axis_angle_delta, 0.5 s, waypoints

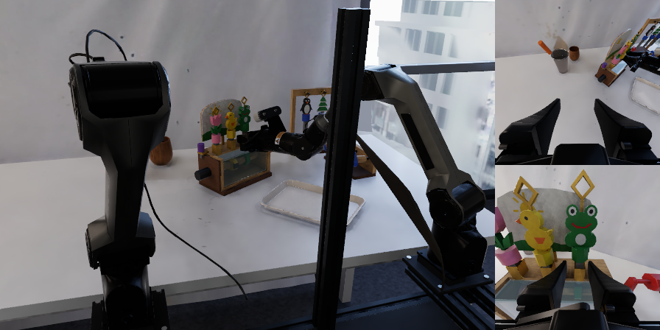R 525 -16 127, 84 52 -15, 53 -85 0, 36. L 298 285 237, 75 -16 -65, -20 -98 1, 60. Camera -578 232 528, 90 -20 -40, -22 -98 0

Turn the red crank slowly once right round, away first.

right position: -4.3 -4.2 1.4; rotation: 0.37 0.72 -0.59 8.1; gripper: 5.2
left position: 0.0 0.0 0.0; rotation: -0.80 -0.28 0.52 0.1; gripper: 6.0
